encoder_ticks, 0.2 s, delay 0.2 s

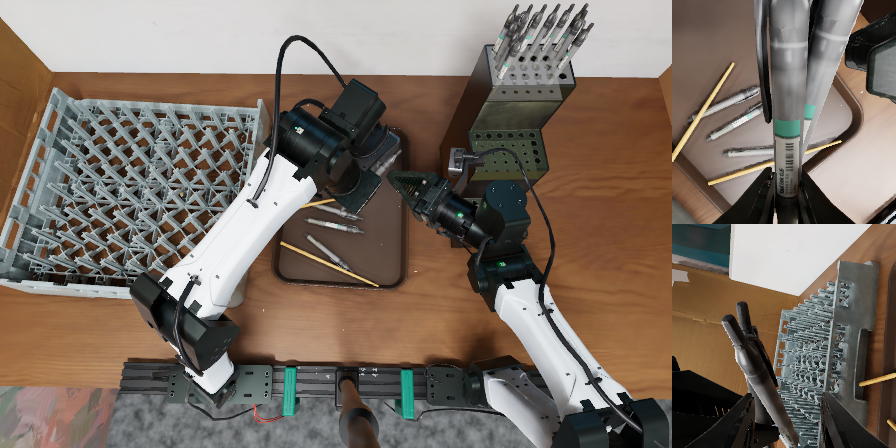R joints 13 68 36 21 -41 67, 329 -72 271, 59 79 -15, 12 -28 -95, 30. L joints -37 106 114 -80 7 3, 312 -6 267, 18 -27 -95, -67 -74 9, 10. Camera 24 19 906, 34 1 -94, 2 -100 -1
2196,2823,2452,2288,1584,2811,30,1624,3251,3342,1140,2129,2087,10

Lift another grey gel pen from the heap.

2196,2822,2453,2288,1584,2811,31,1611,3239,3299,1170,2128,2085,0
